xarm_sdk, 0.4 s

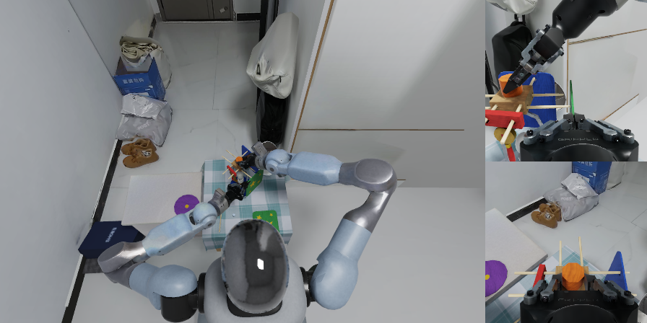R 594 18 277, 50 50 -71, 70 -71 -1, 32. L 492 -22 244, 67 -65 -37, -70 -71 0, 3. Camera -81 20 1327, 54 -1 -84, -5 -100 -2
right.set_servo_cartesian([593.7, 17.9, 276.9, -179.1, -44.9, 43.9])
right.set_gripper_position(262)
left.set_servo_cartesian([491.7, -22.4, 243.7, -179.2, -68.6, -45.1])
left.set_gripper_position(24)

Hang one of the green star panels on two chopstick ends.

right.set_servo_cartesian([593.6, 17.8, 276.9, -179.0, -44.9, 43.9])
right.set_gripper_position(0)
left.set_servo_cartesian([496.4, -17.3, 243.8, -179.4, -68.5, -45.1])
left.set_gripper_position(0)
